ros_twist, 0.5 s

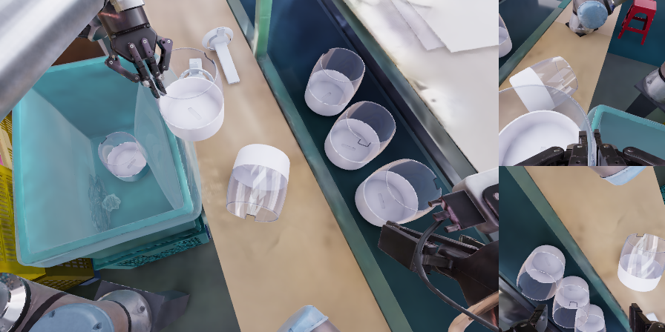R 256 -193 415, 48 -1 -88, -2 100 -2, 88. L 461 266 308, -42 -40 -81, -77 63 8, 9. Camera 150 31 740, 41 3 -91, 22 -97 6

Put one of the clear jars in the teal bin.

right_twist: {linear: {x: 0.000, y: 0.000, z: 0.000}, angular: {x: 0.00, y: 0.00, z: 0.00}}
right_gripper: {position: 0.088}
left_twist: {linear: {x: -0.003, y: 0.005, z: -0.002}, angular: {x: 0.01, y: -0.01, z: 0.00}}
left_gripper: {position: 0.000}
